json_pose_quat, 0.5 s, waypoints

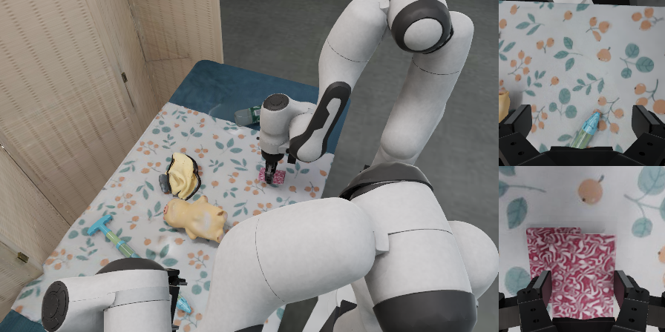R 365 -172 56, -1 1 -100, -7 100 2, 53. L 439 364 240, -28 -35 -89, -14 93 -33, 85. Camera 220 535 1068, 18 -57 -80, -95 -30 0
{"right": {"position": [0.365, -0.172, 0.056], "rotation": [0.007, 0.036, -0.999, -0.008], "gripper": 0.053}, "left": {"position": [0.439, 0.364, 0.240], "rotation": [0.153, 0.046, -0.971, 0.175], "gripper": 0.085}}

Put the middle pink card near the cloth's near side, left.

{"right": {"position": [0.361, -0.177, 0.060], "rotation": [0.000, 0.032, -0.999, -0.001], "gripper": 0.042}, "left": {"rotation": [0.153, 0.046, -0.972, 0.175]}}
